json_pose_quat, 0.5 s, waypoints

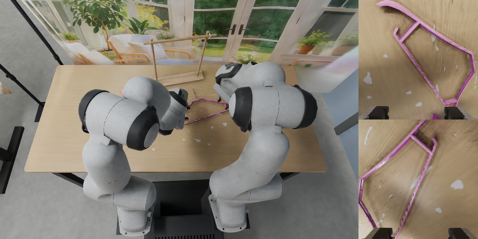R 459 -241 139, -12 39 -91, -77 -61 -16, 49. L 409 -44 143, 7 -57 -82, 96 -18 21, 49. Camera -143 22 1154, 45 -2 -89, -4 -100 0
{"right": {"position": [0.459, -0.241, 0.139], "rotation": [0.153, -0.888, 0.411, 0.139], "gripper": 0.049}, "left": {"position": [0.409, -0.044, 0.143], "rotation": [0.259, 0.754, 0.584, -0.152], "gripper": 0.049}}

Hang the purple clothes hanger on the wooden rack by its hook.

{"right": {"position": [0.477, -0.245, 0.086], "rotation": [0.203, -0.781, 0.557, 0.195], "gripper": 0.042}, "left": {"position": [0.423, -0.070, 0.087], "rotation": [0.325, 0.559, 0.742, -0.180], "gripper": 0.042}}
